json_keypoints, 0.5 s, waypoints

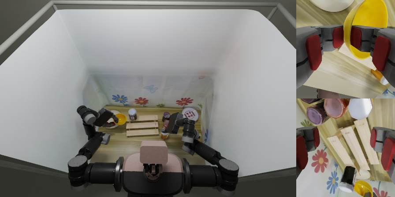R 402 -108 236, 36 23 -90, -89 39 -26, 105. L 428 326 187, 22 -28 -93, 59 -72 36, 15. Camera -84 18 1314, 57 2 -82, 2 -100 0
{"right": {"points": [358.6, -136.0, 344.2, 457.6, -132.0, 252.0, 346.6, -83.5, 220.0]}, "left": {"points": [401.5, 359.3, 298.6, 438.7, 313.2, 192.8, 418.1, 338.3, 180.3]}}

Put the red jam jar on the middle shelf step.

{"right": {"points": [375.0, -137.9, 304.3, 450.0, -185.8, 202.1, 397.2, -72.4, 187.8]}, "left": {"points": [445.2, 359.9, 246.7, 501.8, 344.7, 140.6, 471.1, 352.6, 128.5]}}
